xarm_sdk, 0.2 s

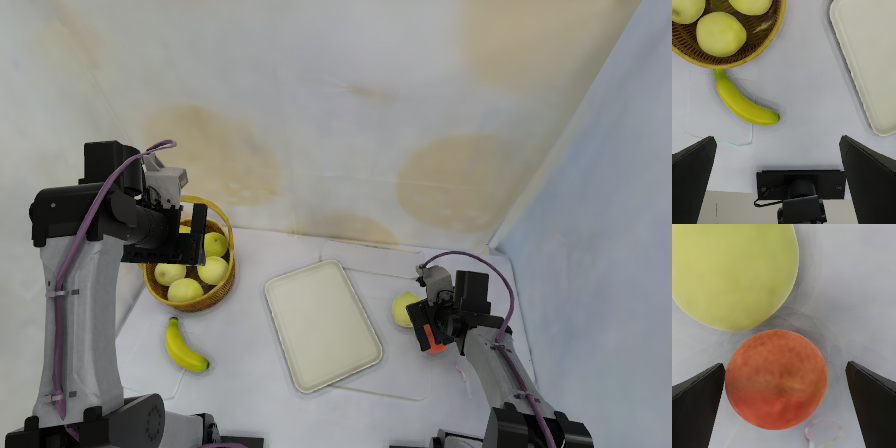R 271 -236 54, 51 20 -84, 41 -91 3, 85. L 272 273 319, 49 0 -87, -1 -100 0, 87. Camera -60 -34 850, 62 4 -78, 5 -100 -1
right.set_servo_cartesian([270.9, -235.8, 53.7, 177.7, -32.8, 25.4])
right.set_gripper_position(827)
left.set_servo_cartesian([271.8, 272.7, 319.4, -180.0, -29.2, -0.5])
left.set_gripper_position(850)

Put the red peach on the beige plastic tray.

right.set_servo_cartesian([258.1, -233.4, 28.4, 179.4, -30.2, 24.5])
right.set_gripper_position(848)
left.set_servo_cartesian([271.9, 272.7, 319.6, -180.0, -29.3, -0.5])
